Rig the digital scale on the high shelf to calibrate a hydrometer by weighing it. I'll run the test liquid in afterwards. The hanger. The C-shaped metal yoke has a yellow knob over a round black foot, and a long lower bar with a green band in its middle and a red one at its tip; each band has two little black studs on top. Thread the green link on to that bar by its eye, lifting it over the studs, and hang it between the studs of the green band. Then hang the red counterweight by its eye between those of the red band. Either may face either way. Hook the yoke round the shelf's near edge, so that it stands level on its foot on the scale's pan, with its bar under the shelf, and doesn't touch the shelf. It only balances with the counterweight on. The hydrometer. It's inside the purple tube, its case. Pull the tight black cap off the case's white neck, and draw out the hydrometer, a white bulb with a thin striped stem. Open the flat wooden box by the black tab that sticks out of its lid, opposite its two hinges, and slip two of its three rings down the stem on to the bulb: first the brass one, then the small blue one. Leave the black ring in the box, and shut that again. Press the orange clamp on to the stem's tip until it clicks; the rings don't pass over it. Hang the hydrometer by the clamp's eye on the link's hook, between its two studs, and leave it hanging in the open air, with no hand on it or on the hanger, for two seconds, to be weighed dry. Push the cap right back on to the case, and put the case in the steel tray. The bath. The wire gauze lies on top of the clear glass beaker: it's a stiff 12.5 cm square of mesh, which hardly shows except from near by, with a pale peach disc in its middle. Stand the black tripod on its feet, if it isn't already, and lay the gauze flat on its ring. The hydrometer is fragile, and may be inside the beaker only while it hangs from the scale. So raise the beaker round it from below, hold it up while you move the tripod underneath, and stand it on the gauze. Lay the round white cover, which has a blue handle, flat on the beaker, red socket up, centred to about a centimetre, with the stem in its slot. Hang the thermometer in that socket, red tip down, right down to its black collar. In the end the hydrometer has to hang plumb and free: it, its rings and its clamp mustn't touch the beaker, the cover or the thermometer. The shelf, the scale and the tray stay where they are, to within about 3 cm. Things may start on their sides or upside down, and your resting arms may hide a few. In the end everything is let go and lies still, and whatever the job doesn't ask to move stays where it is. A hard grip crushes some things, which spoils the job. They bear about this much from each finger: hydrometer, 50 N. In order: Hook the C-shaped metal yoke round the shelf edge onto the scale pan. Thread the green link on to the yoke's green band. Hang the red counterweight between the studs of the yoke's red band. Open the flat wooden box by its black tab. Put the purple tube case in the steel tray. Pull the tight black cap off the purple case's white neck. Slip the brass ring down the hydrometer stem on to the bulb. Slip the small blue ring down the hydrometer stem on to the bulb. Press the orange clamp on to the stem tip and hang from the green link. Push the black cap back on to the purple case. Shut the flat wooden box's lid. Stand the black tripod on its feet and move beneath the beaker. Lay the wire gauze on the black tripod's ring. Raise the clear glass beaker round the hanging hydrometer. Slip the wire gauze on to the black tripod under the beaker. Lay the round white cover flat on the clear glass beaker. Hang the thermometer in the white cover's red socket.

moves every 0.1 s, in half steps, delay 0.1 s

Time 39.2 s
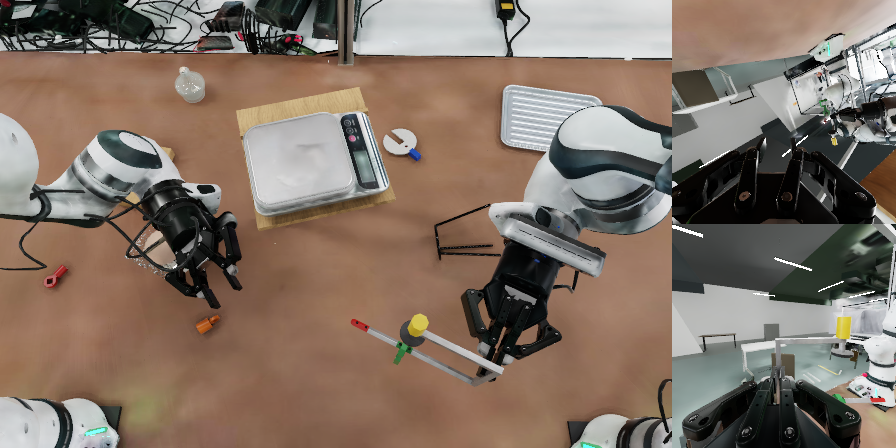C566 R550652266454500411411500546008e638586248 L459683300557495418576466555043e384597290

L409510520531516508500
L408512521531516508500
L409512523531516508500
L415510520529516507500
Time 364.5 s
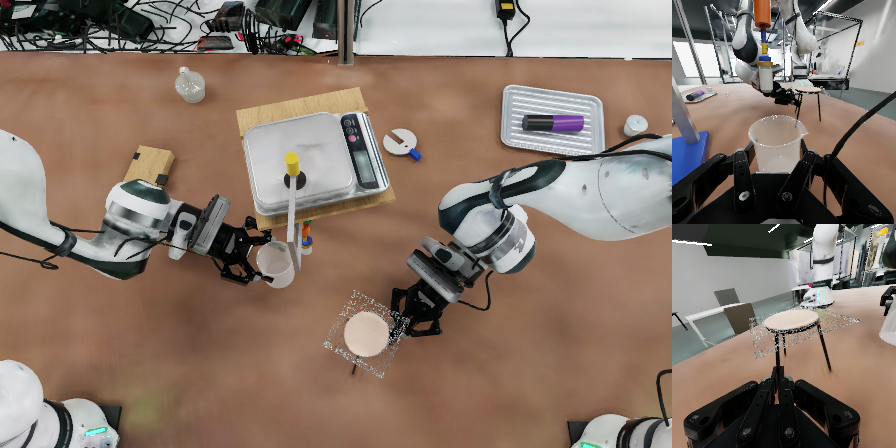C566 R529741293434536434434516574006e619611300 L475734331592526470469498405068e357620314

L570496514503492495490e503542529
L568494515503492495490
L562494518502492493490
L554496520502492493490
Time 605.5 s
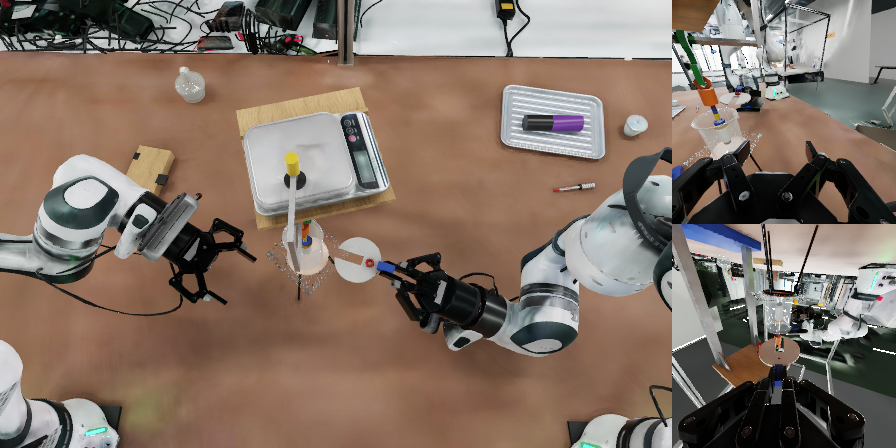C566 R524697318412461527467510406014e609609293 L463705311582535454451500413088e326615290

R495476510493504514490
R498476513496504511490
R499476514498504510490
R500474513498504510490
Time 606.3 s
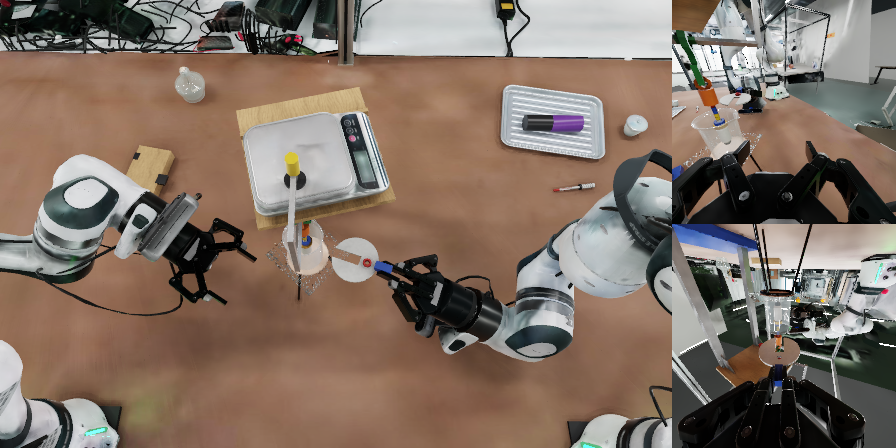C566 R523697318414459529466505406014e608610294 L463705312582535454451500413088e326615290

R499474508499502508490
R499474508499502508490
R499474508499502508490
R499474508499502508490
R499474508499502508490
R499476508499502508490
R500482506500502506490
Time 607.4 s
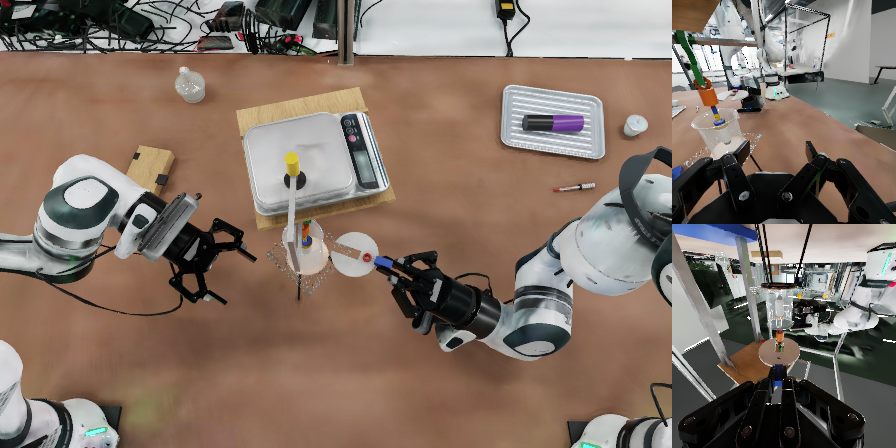C566 R523695319415456530465503406014e609610295 L463705312582535454451500413088e326615290

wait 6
R497500500
R494500502
R485500505498500501490
R478500508497500503490
R469502513497500505490
R462506514
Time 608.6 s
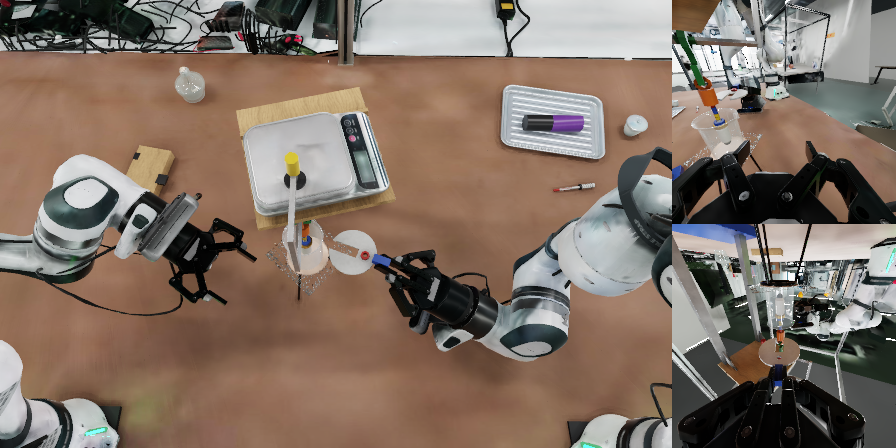C566 R521693320416455531464502407014e609610295 L463705312582535454451500413088e326615290

R460510515
R459512514497500500490
R459514514
R457514511e495514512
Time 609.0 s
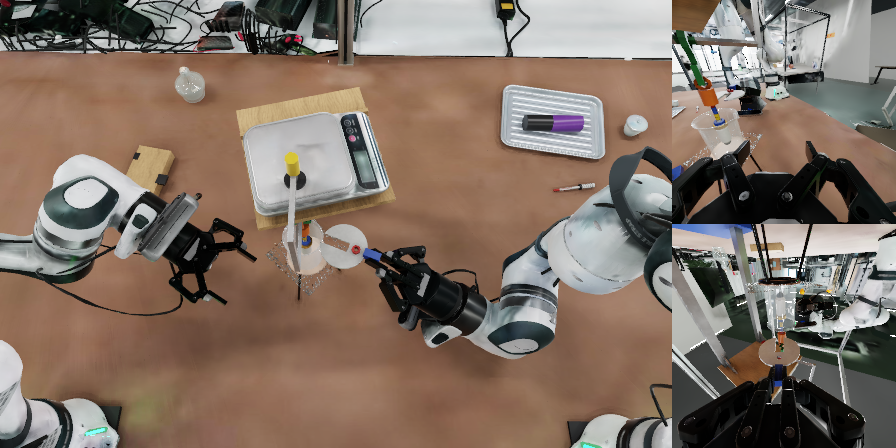C566 R517693322418453533463500407014e608612296 L463705312582535454451500413088e326615290

R458512509e495514512
R458512512
R462512517
R463512516
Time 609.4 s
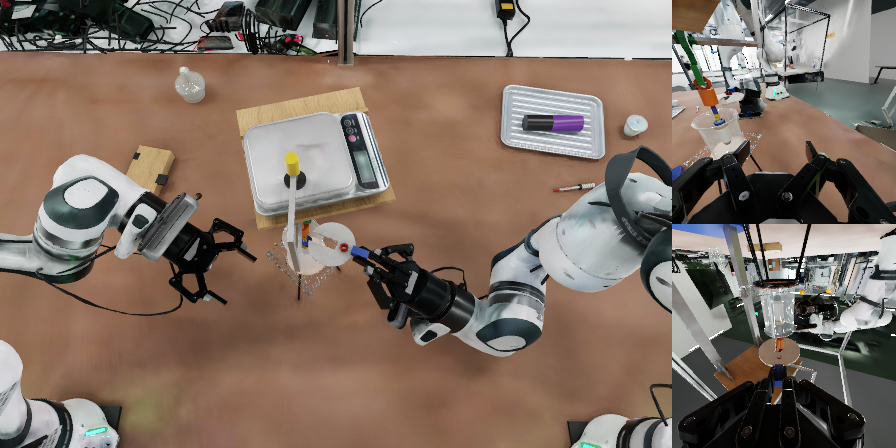C566 R512693323418453533464499407014e607613297 L463705312582535454451500413088e326615290

R463512516
R462512514e499518517
R462512514e500518518
R464512513
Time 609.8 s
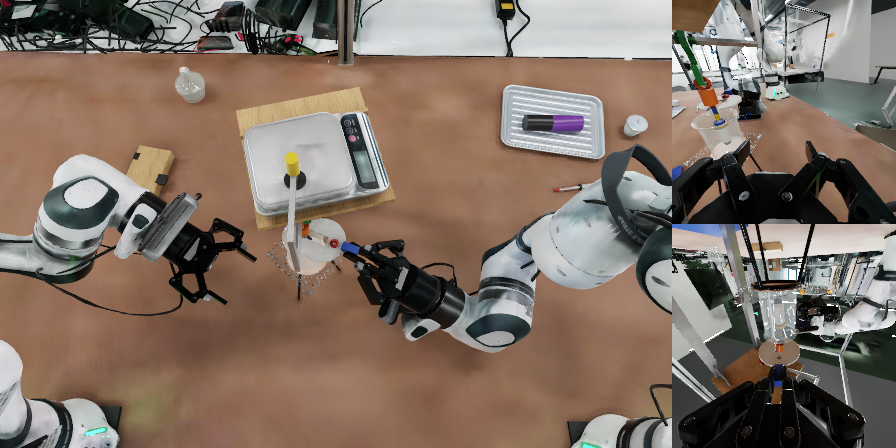C566 R508693325418453533464499407014e606615298 L463705312582535454451500413088e326615290

R472512513
R475514511
R477514509
R477514507
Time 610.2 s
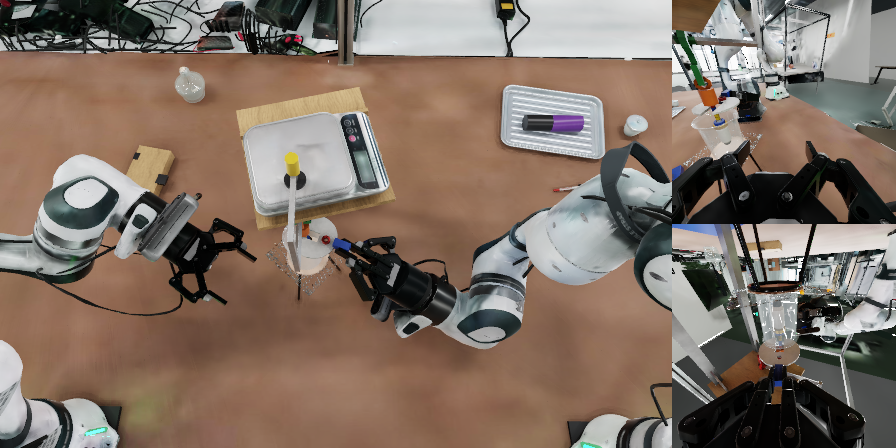C566 R504693327418453533464498407014e607616299 L463705312582535454451500413088e326615290

R477512507e504516517
R475512505e507516518
R481512506
R485512505
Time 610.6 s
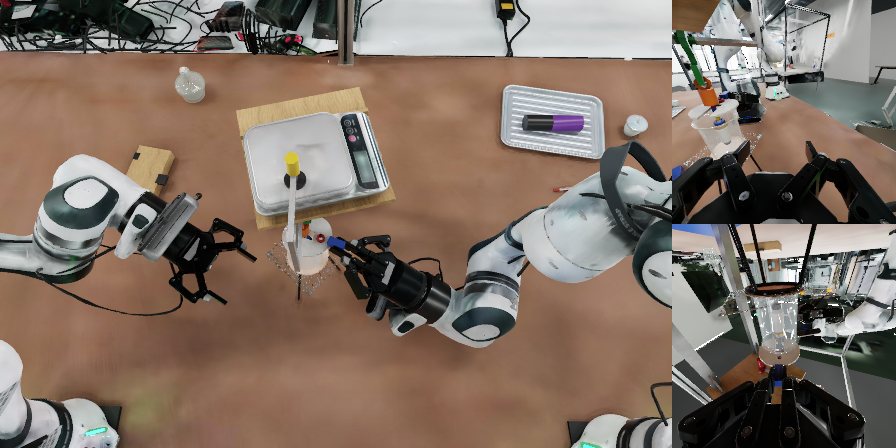C566 R502694327418453533464498407014e607617300 L463705312582535454451500413088e326615290

R487512500505500496490
R489512496506500495490
R489512496506500495490
R490512495506500495490
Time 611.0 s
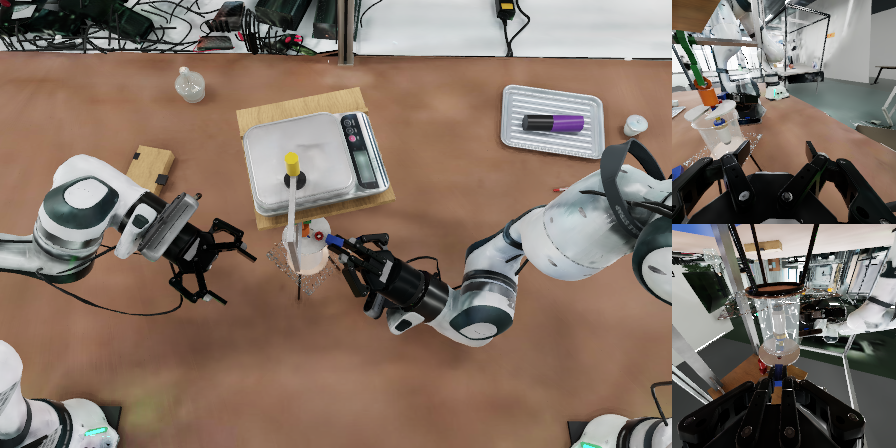C566 R501694329418453534464496407014e607618301 L463705312582535454451500413088e326615290

R492510497506500495490
R490510495506500495490
R490510495506500495490
R492510497506500495490
R492510497506500495490
R492512497506500495490
R492512497506500495490
R492512497506500495490
R492510497506500495490
R493510495506500495490
R493508495506500495490
R493508495505498496490
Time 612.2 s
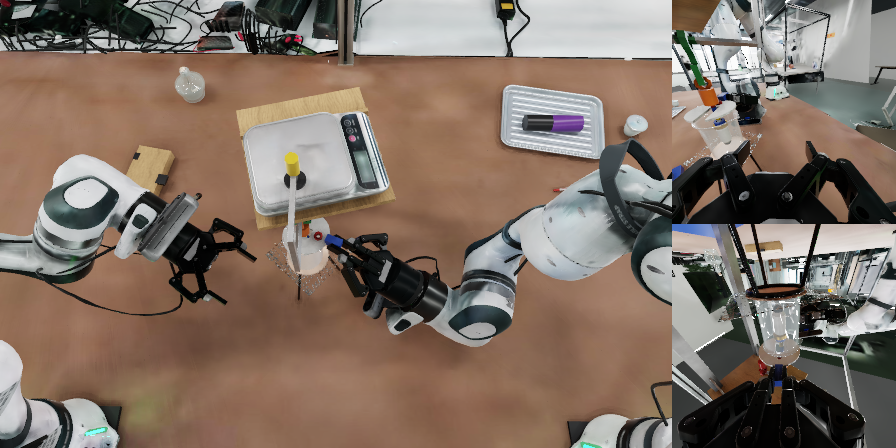C566 R501694329418454534463497407014e607618301 L463705312582535454451500413088e326615290

R493508495505498496490
R493506495505498496490
R495506494
R495508494
R495508494
R494510492506498498490
R494510492506498498490
R494512492506498498490
R494512490506498498490
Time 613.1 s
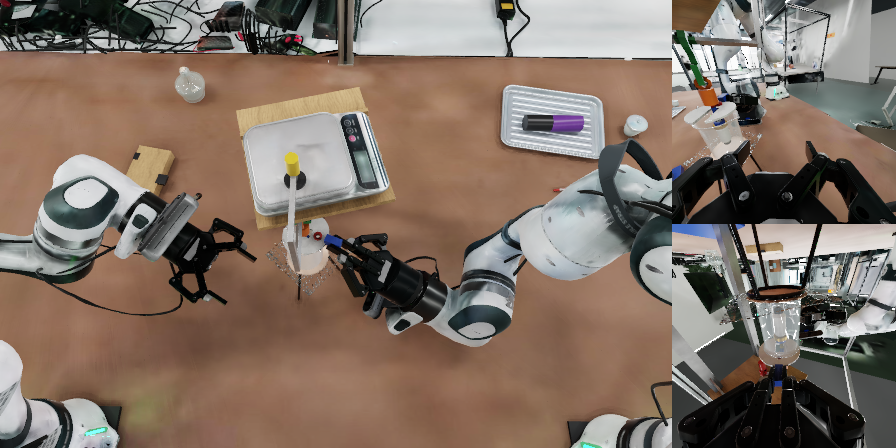C566 R501695329418454534463497407014e607618301 L463705312582535454451500413088e326615290

R494510490507498499490e507518518
R494510490507498499490e507516518
R495506488507498499490
R497506490507496499490
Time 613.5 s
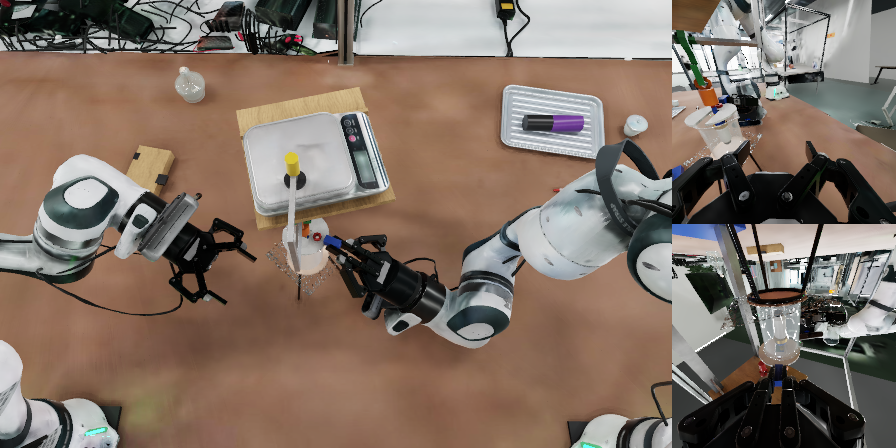C566 R500696329418454535462497407014e607619302 L463705312582535454451500413088e326615290

R498504488507496499490
R497502487507496499490
R497502487507496499490
R497502487507496499490
R498502488507496499490
R498502488507496499490
R498502488507496499490
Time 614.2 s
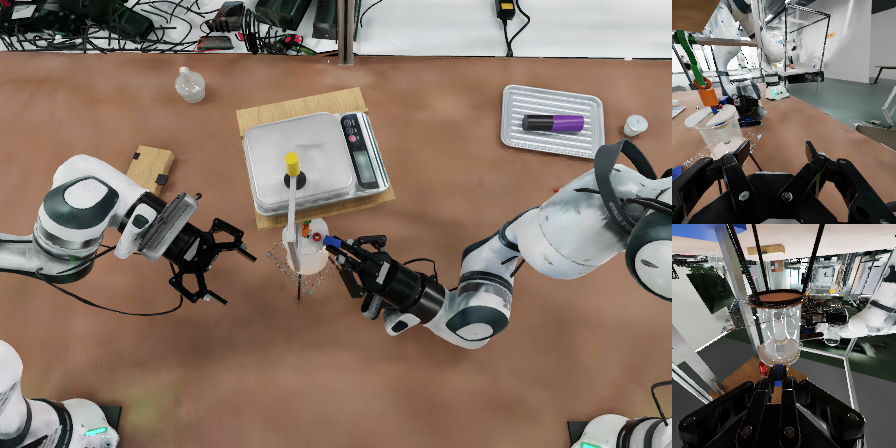C566 R500696329419454535462497408014e607620303 L463705312582535454451500413088e326615290

R498502491506496498490
R498502494
R497502497
R497502497
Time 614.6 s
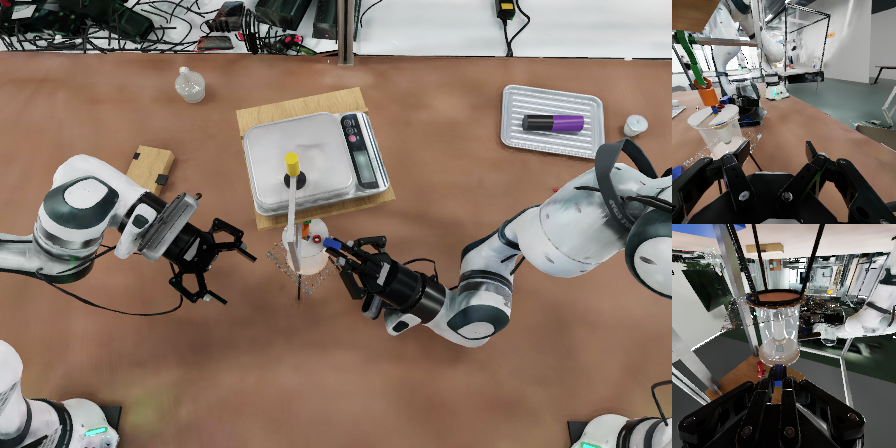C566 R500696328418453533463500407014e608621304 L463705312582535454451500413088e326615290

R497502497
R497502497
hold
hold
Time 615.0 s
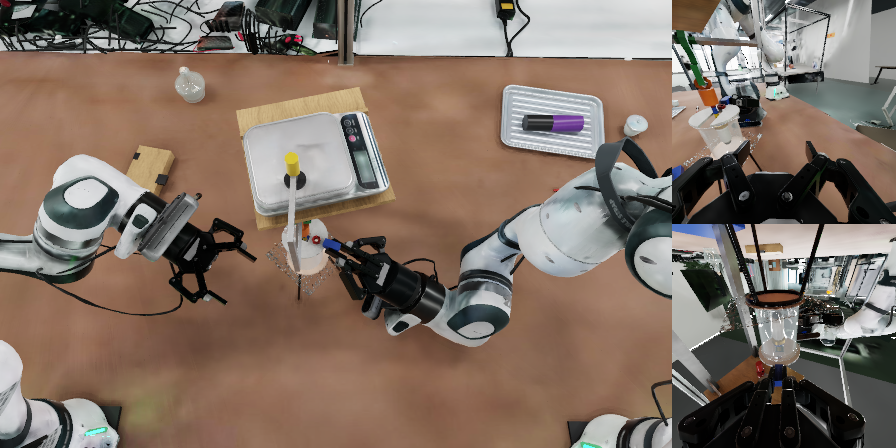C566 R500696328418453532463500407014e608621304 L463705312582535454451500413088e326615290

hold
hold
R500498500500500500516
R500498500500500500516
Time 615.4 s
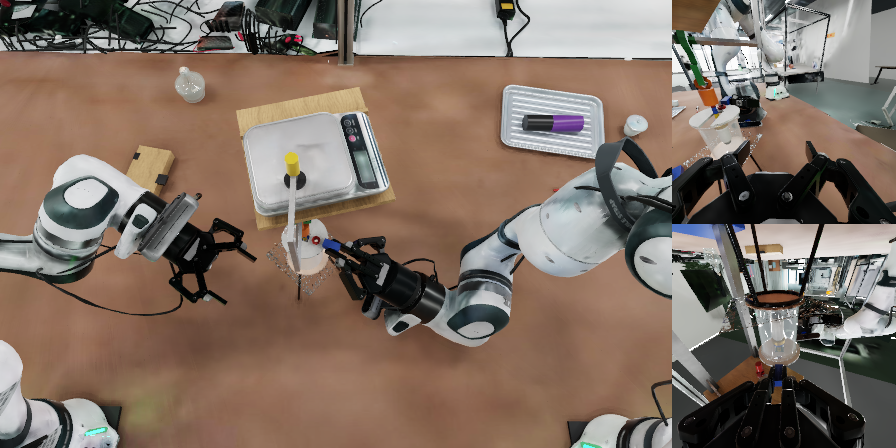C566 R500697328417453532464500407014e608621304 L463705312582535454451500413088e326615290

R500498500500500500516
R500498500500500500507
hold
hold
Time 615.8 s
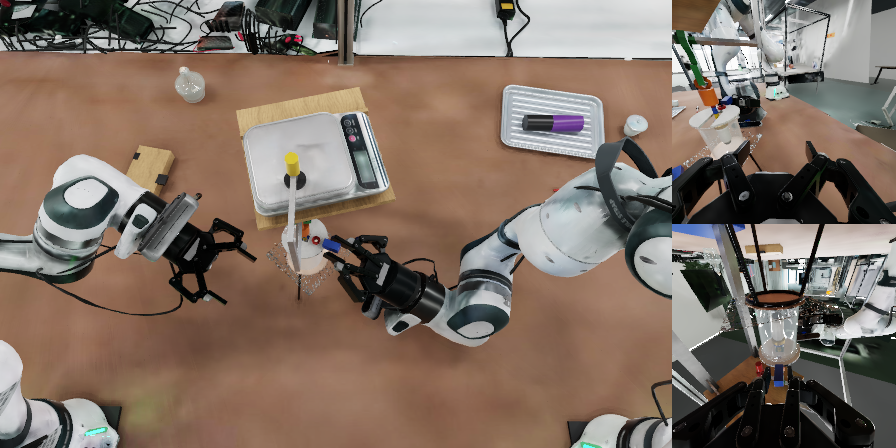C566 R500696328418453532464500407030e608621304 L463705312582535454451500413088e326615290

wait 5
R504500499
R507498496
R518498493
R528498489
R540496485
R551494480
R562490474500498500500
R566484473500496500500
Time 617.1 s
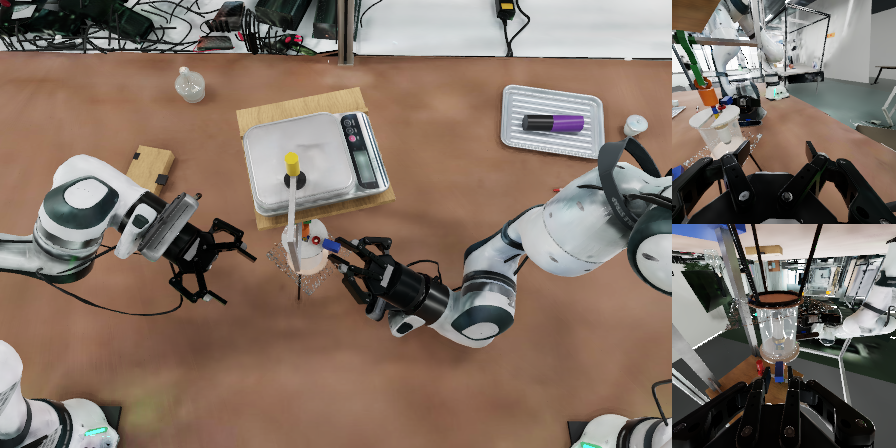C566 R502697327417454532464500407031e609621304 L463705312582535454451500413088e326615290

R560482475
R556478479502494499500
R548476480503494500500
R544476481501494502500
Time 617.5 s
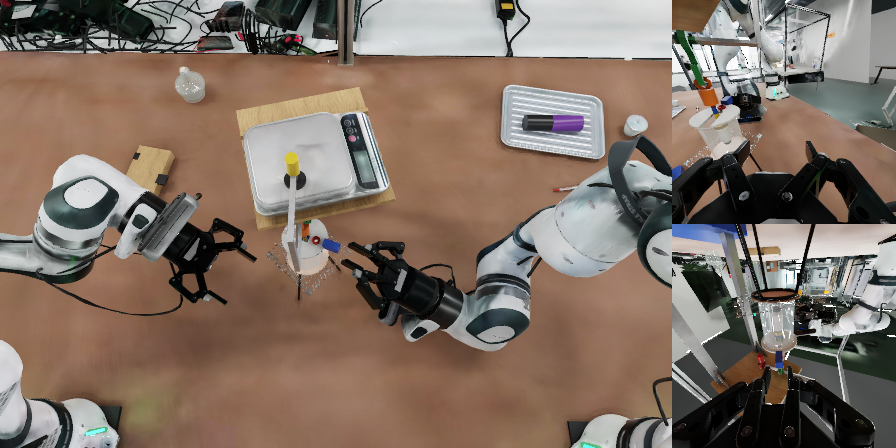C566 R508697324417454530466500406031e612619304 L463705312582535454451500413088e326615290

R541478483500494500500
R538480483498494501500
R534482487
R535482489
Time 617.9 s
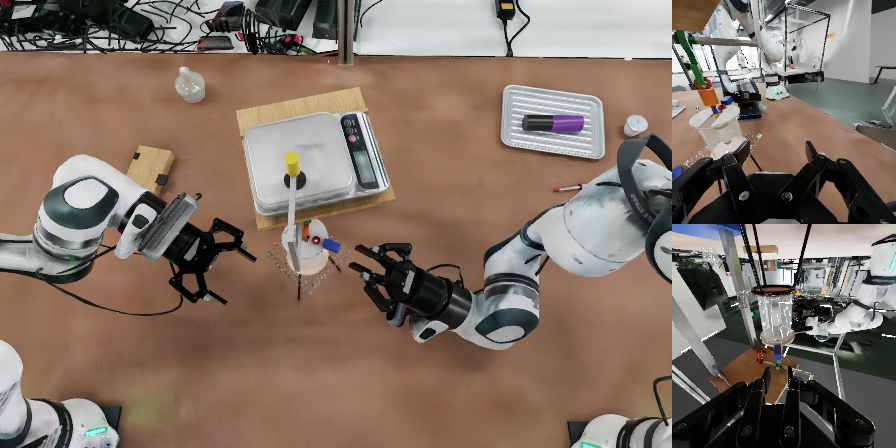C566 R511696323416453528468501405031e613617304 L463705312582535454451500413088e326615290

R535482489497494500500
R533482490497494500500
R530482492
R525482495
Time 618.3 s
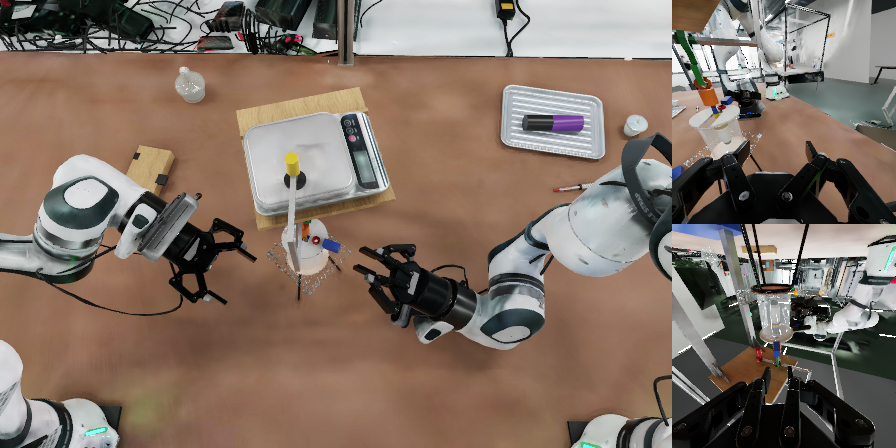C566 R513695322416454527469502405031e614617303 L463705312582535454451500413088e326615290

R522484495
R519486494
R519486494
R519486494
R519486494
R519486494
R519486494
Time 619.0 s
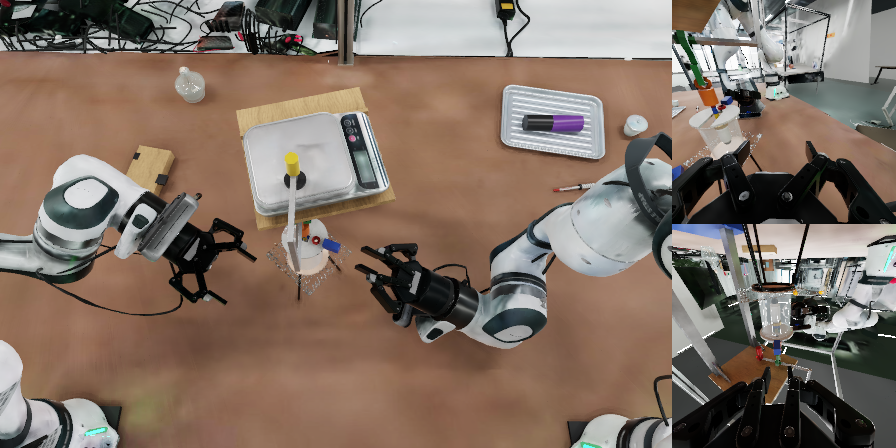C566 R514695322415454526469502405031e614616303 L463705312582535454451500413088e326615290

R517486496
R513490494
R506494495
R499498496
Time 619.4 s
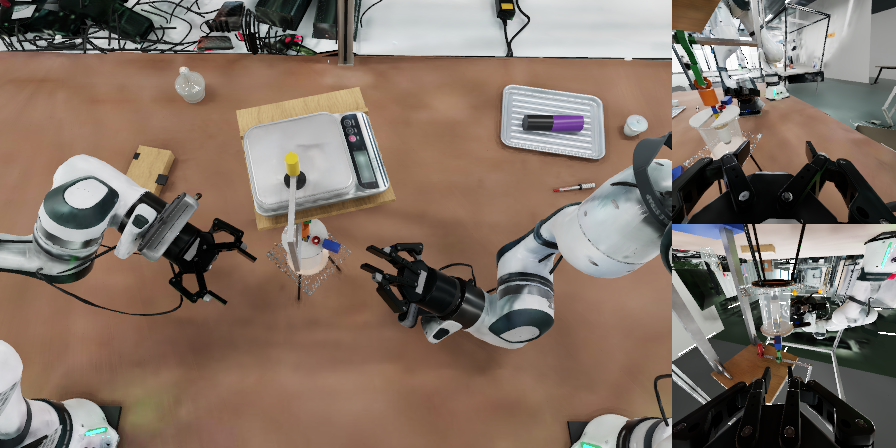C566 R516694321415454526470500405031e615614301 L463705312582535454451500413088e326615290

R496502498
R494504500
R494504500
R494504500
R494504500
R494504500
R494504500
R494504500
R494504500
R507502502508496501500
R521498503516494500500
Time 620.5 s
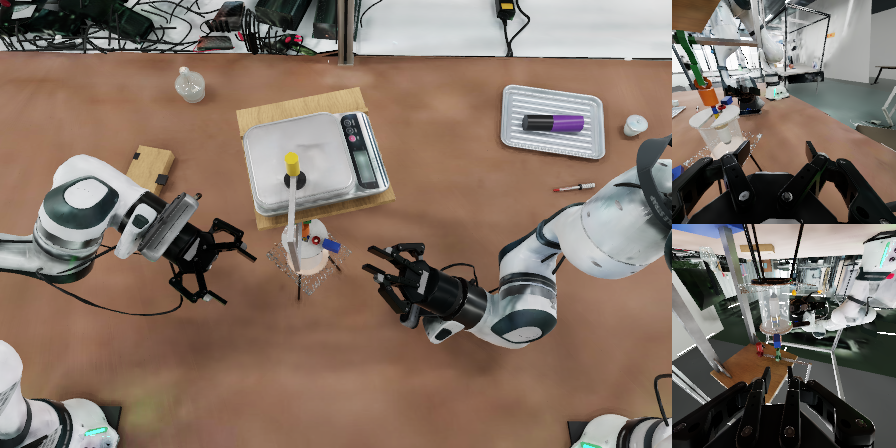C566 R517693321415454526471500404031e615613300 L463705312582535454451500413088e326615290

R543494511530488498500
R558492519543484498500
R570492530551482496500
R576494537553482494500
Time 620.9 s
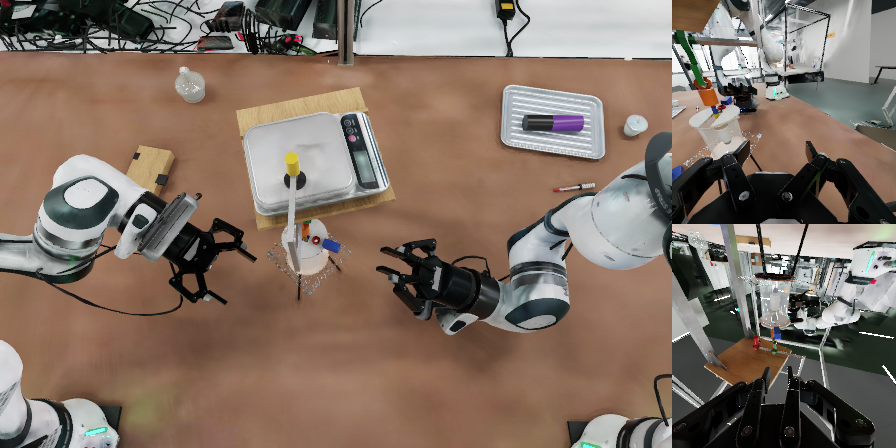C566 R524692320413452513479512403031e617613301 L463705312582535454451500413088e326615290

R558496532543488495500
R560500533543488498500
R566504531546486498500
R555506527538488499500
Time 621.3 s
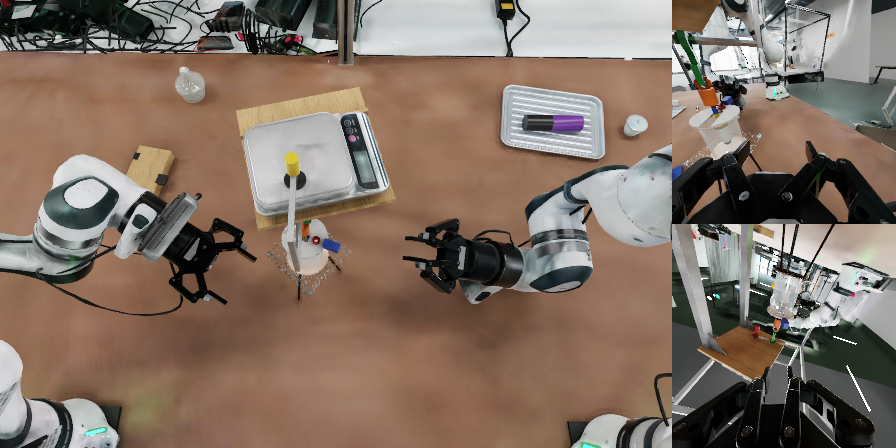C566 R535691324412453495489532406031e621612302 L463705312582535454451500413088e326615290

R564512538541488499500
R569516541544488499500
R558518534537490500500
R565522542540488500500
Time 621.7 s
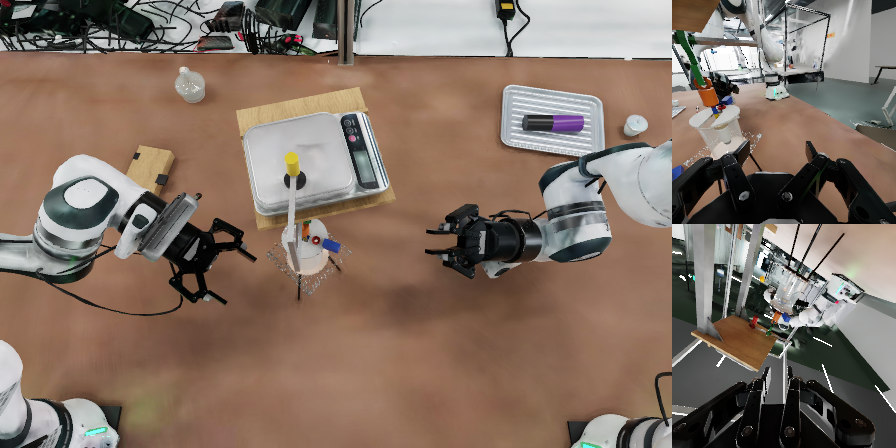C566 R545691328412458479497549413031e625612303 L463705312582535454451500413088e326615290

R570528542543486501500
R558530537537488503500
R565534545539486503500
R570540545542484503500
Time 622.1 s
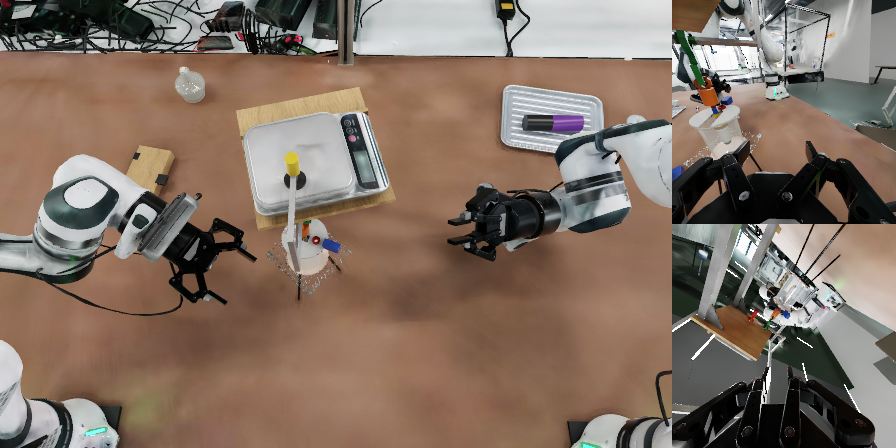C566 R554691332413464467504562422031e628612303 L463705312582535454451500413088e326615290

R561540540535486504500
R566542546538484504500
R573544548541482505500
R562542542536484506500
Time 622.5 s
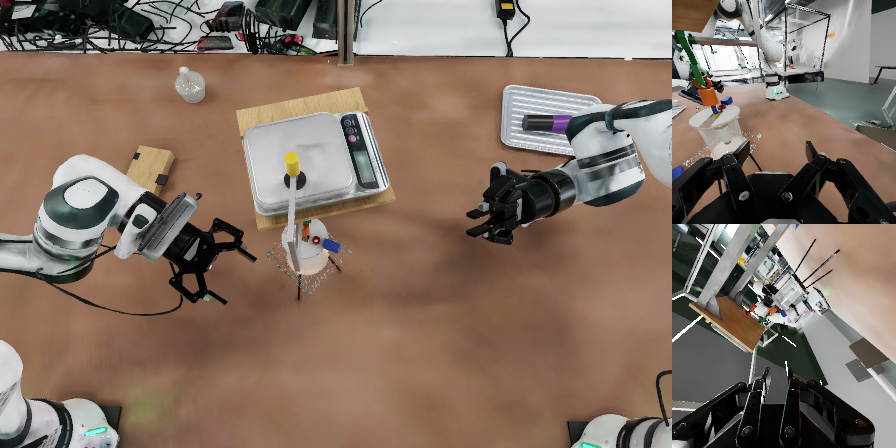C566 R564693336416473453512576436031e630615306 L463705312582535454451500413088e326615290

R567544548538484504500
R574546550542482503500
R562544542535484504500
R567544548538482504500
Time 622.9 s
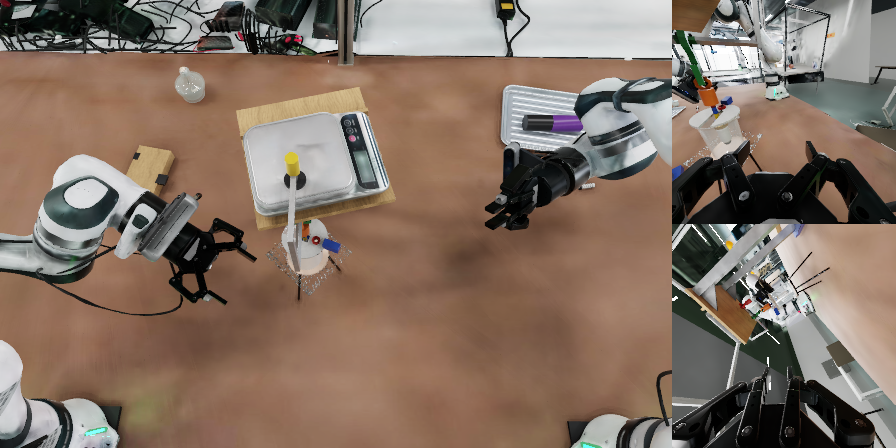C566 R574695341420485442518586452031e632617308 L463705312582535454451500413088e326615290

R574546550541480505500
R563544543536482506500
R570546548538480504500
R575550551541480505500
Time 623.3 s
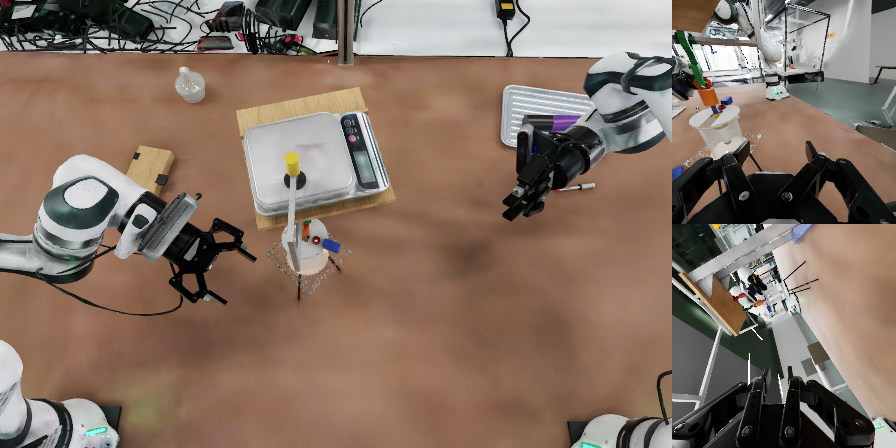C566 R583698346425497434523592470031e634620310 L463705312582535454451500413088e326615290

R563548543535482507500
R568548549536480506500
R574552550539478506500
R565548545534480506500e525546529
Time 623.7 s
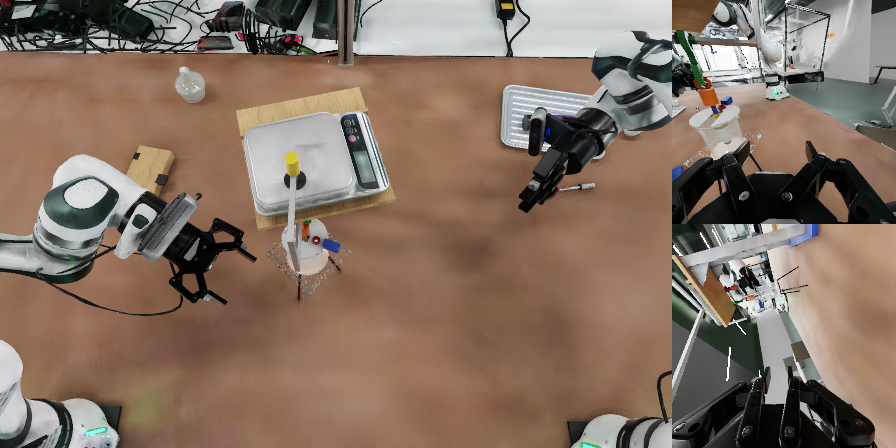C566 R593701351431511428527596488031e635622312 L463705312582535454451500413088e326615290

R568550549536480506500e526544528
R574554553541478505500
R560552549536482506500
R563554552539480506500
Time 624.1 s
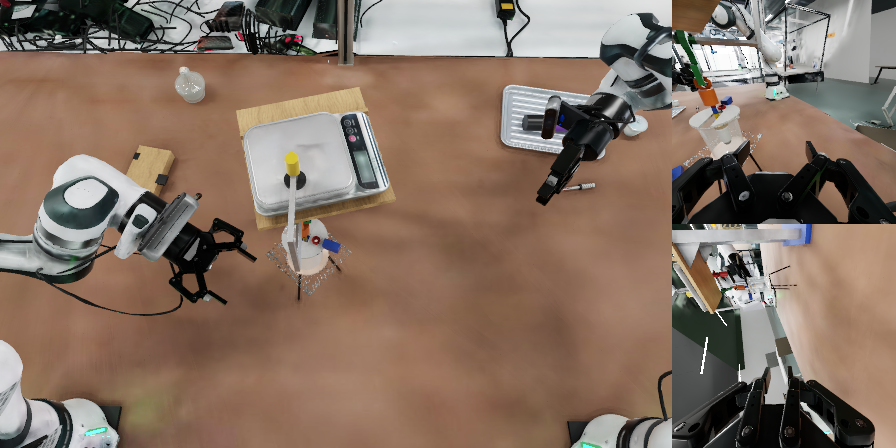C566 R602704355438523425529596505031e637624313 L463705312582535454451500413088e326615290

R568558555542478506500
R557556549536480506500
R563558552538480504500
R568562555541478505500
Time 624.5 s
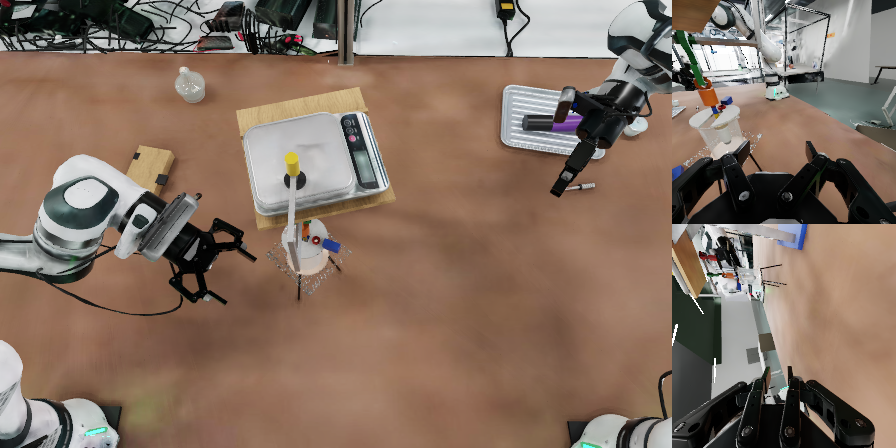C566 R612708361445539426529592527031e639624313 L463705312582535454451500413088e326615290

R560558549535480504500
R566558549538480504500
R571560552541478505500
R562554545535480504500
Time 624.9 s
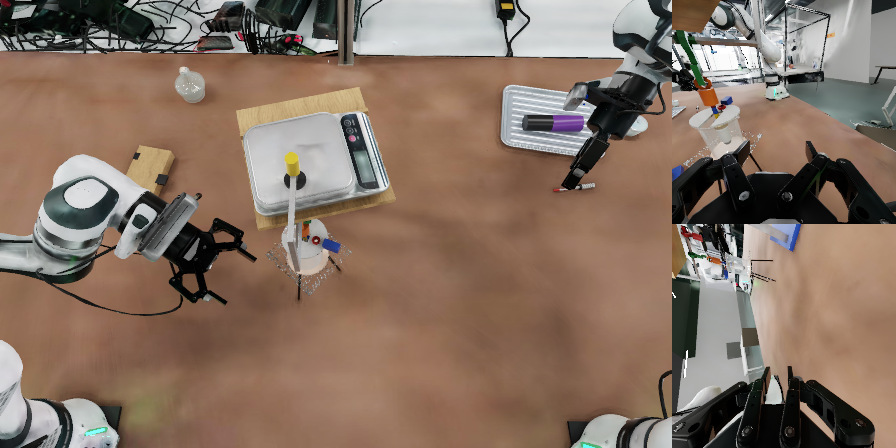C566 R620712366451550429527586542031e639624313 L463705312582535454451500413088e326615290

R566552546537478503500
R570550548541476502500
R558544543537478503500
R561544540539478503500
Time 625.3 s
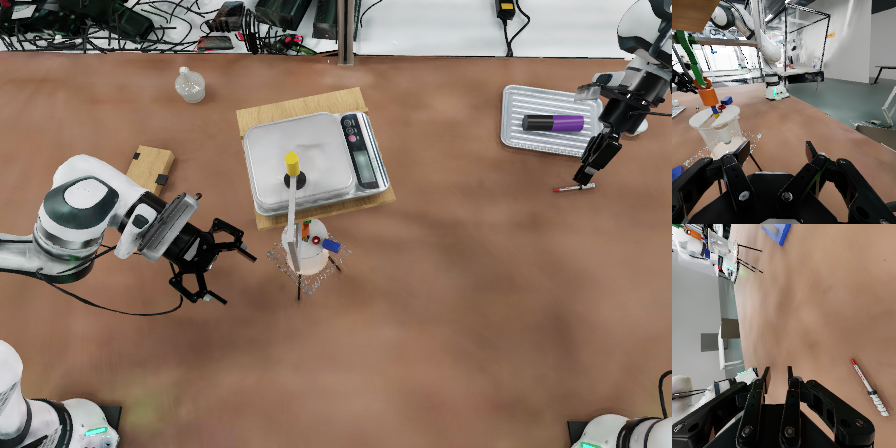C566 R631718374459565436524575561031e640623313 L463705312582535454451500413088e326615290

R565550539542476503500
R553546526534478503500
R555548521537476503500
R556552523541474502500
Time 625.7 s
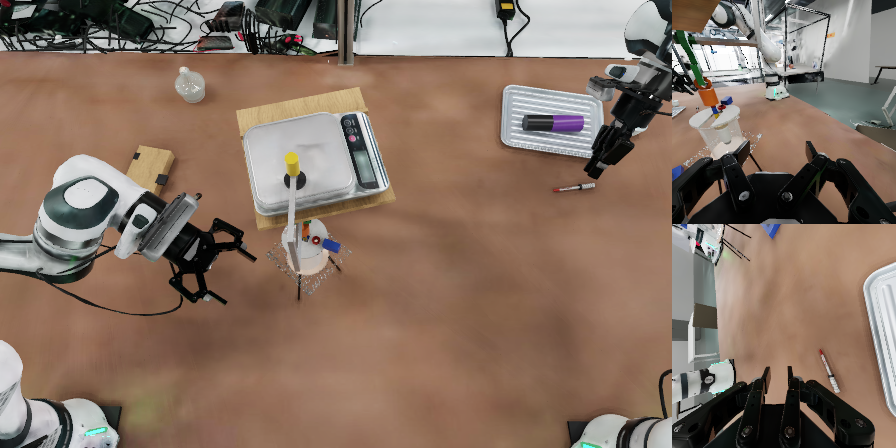C566 R640723380465577446519562576031e640621311 L463705312582535454451500413088e326615290

R560558527548472501500
R558556522548470501500
R541544507535476501500
R531540502533476501500
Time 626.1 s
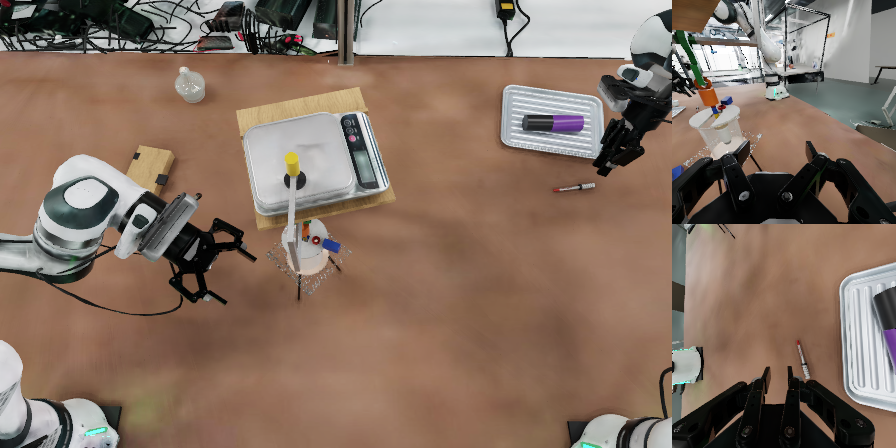C566 R649729387471588461512543589031e641617308 L463705312582535454451500413088e326615290

R527538504531478500500
R524538503528478499500
R518538500526480499500
R514534498521480500500
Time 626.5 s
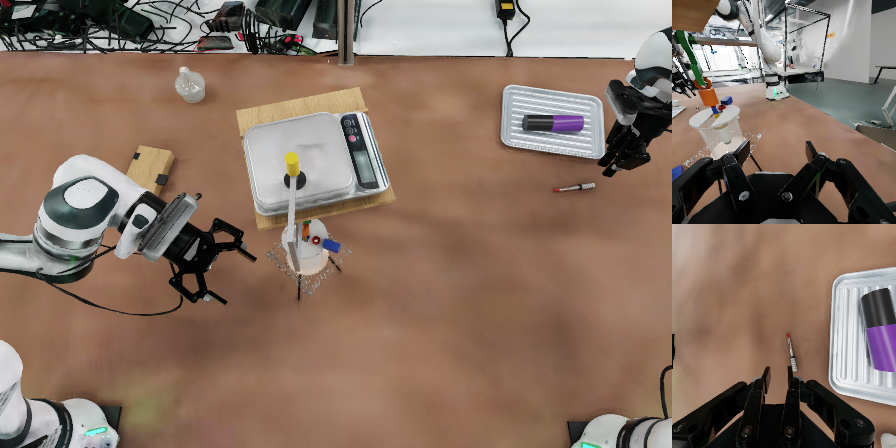C566 R654732389475593473506529595031e641612304 L463705312582535454451500413088e326615290

R511532501520482499500
R507528499516484500500
R503528500517484501500
R501528502517484501500
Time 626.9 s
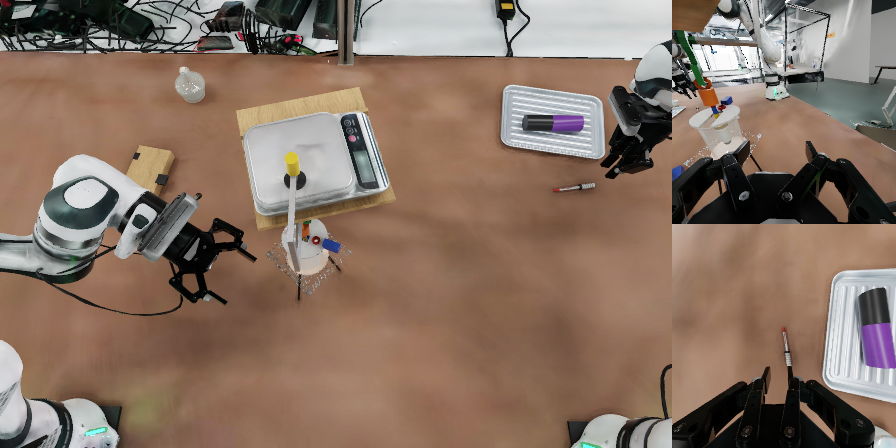C566 R656735390477595480502521598031e641610303 L463705312582535454451500413088e326615290

R498526501515486503500
R494524500513488502500
R492522499511488504500
R490518501510490505500
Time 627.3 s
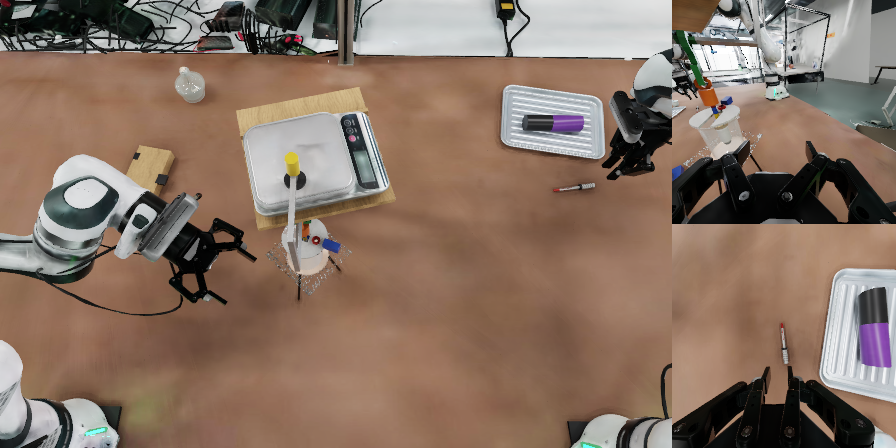C566 R658737390479597485498515599031e641609301 L463705312582535454451500413088e326615290

R489516499507492505500
R489514499507494505500
R487514500505494506500
R487514500505494506500
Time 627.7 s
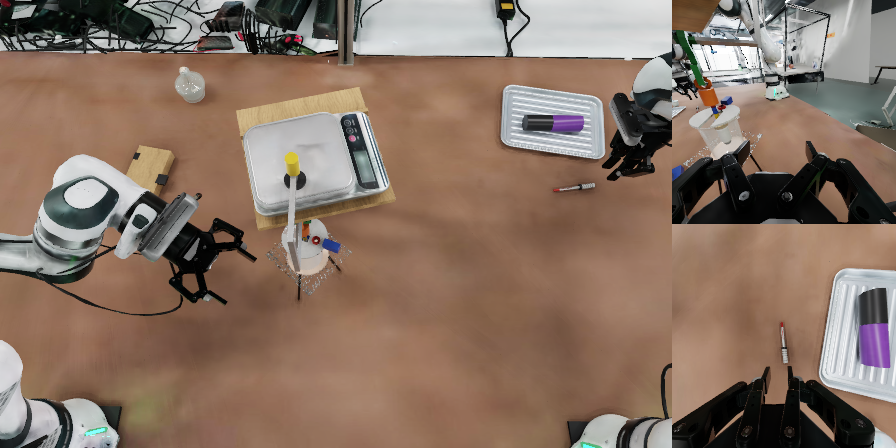C566 R659737390480597486497514599031e641609301 L463705312582535454451500413088e326615290

R487514500505494506500
R487514500504494505500
R487516500504494505500
R487516500504494505500
R487516500504494505500
R487514500504494505500
R487514500504494505500
R488514502504494505500
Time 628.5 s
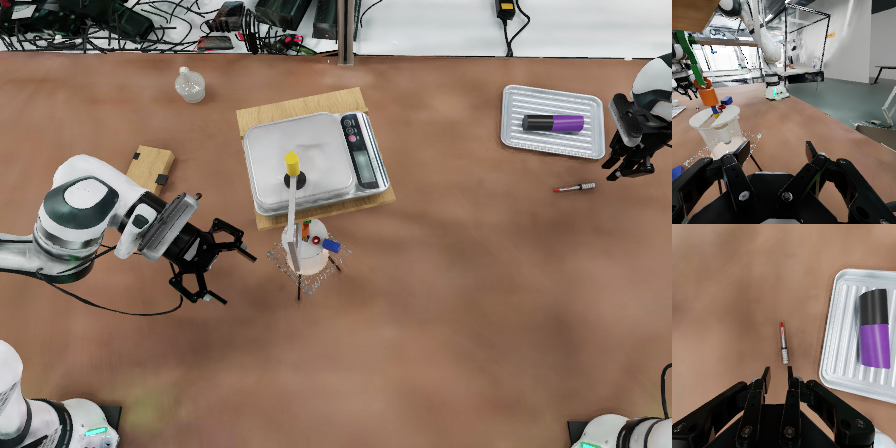C566 R658737390480597486497513599031e641609301 L463705312582535454451500413088e326615290

R491512502504494505500
R494510502504496505500
R494510502504496505500
R493510501504496505500
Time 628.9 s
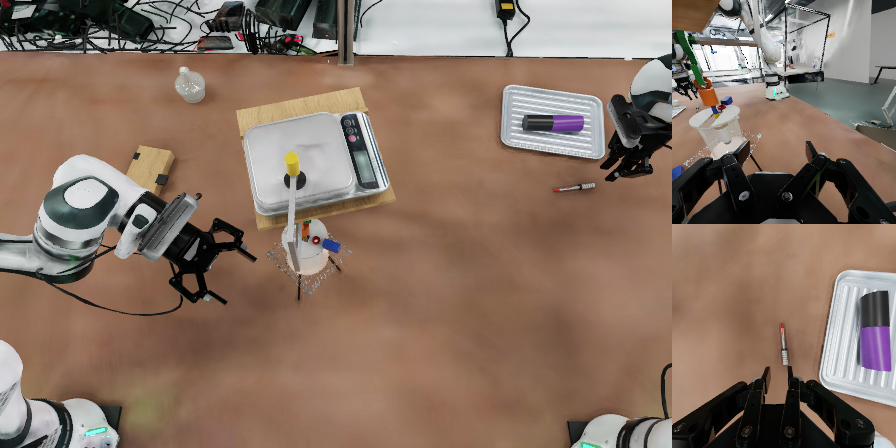C566 R658738390480597487496513599031e641609301 L463705312582535454451500413088e326615290

R493510501504496505500
R493508501502496506500
R493508501502496506500
R493508501502496506500
R493508501502498506500
R493508501502498506500
R493508501502498506500
R493508501502498506500
R493508501502498506500
R493508501502498506500
R495506504
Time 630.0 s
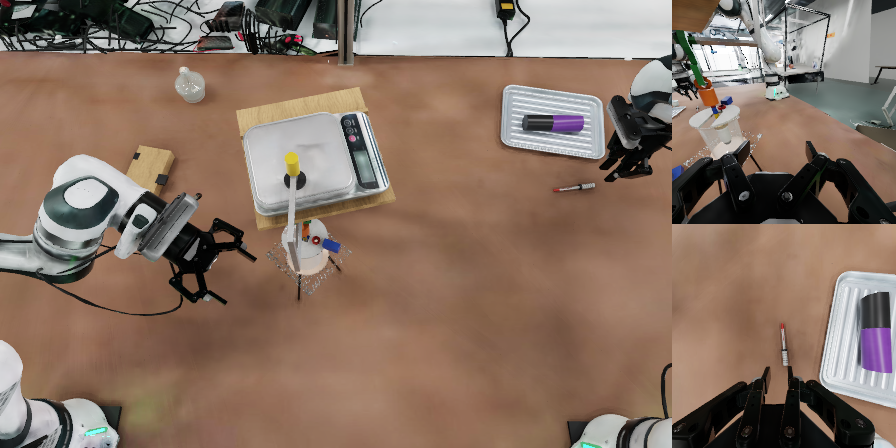C566 R657738390479597487495512599031e641609301 L463705312582535454451500413088e326615290

R497504503
R498504504
R498504504
R498504504
R498508504503498500500
R497512505506496500500
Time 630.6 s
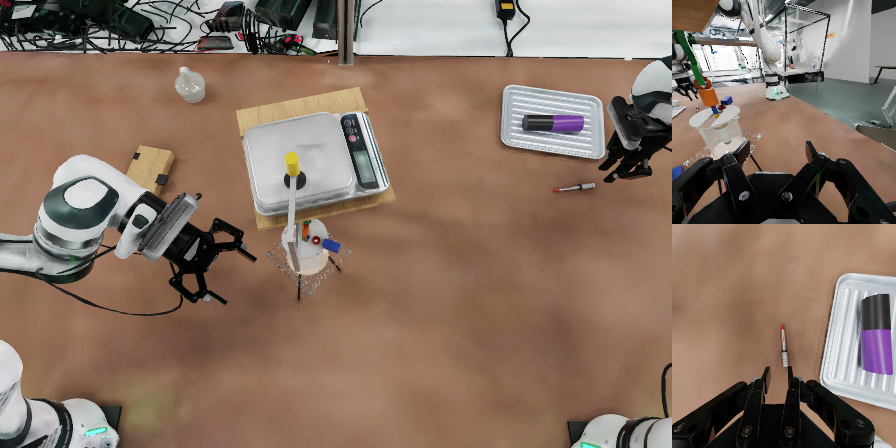C566 R657739390478597487494512599031e642609301 L463705312582535454451500413088e326615290

R495526504510494499500
R491536502513492500500
R490546501513492500500
R489548499513490500500
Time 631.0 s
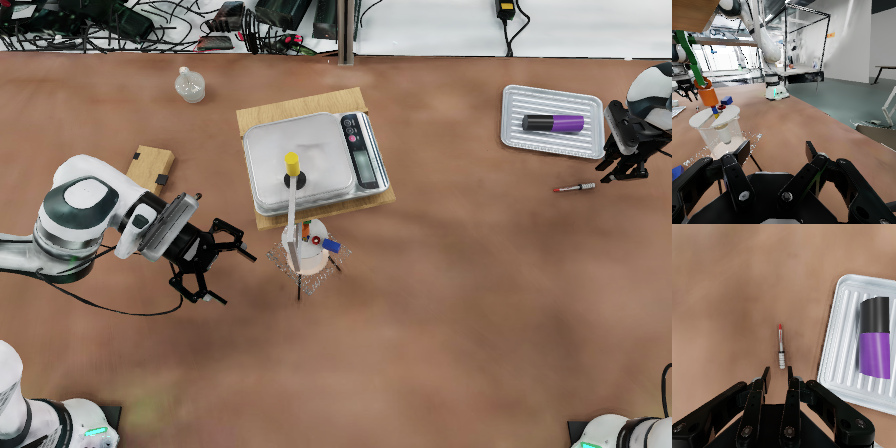C566 R656742391479597492491507599031e641609301 L463705312582535454451500413088e326615290

R493536501510494499500
R494534502507496499500
R495534504
R497530505503496500500
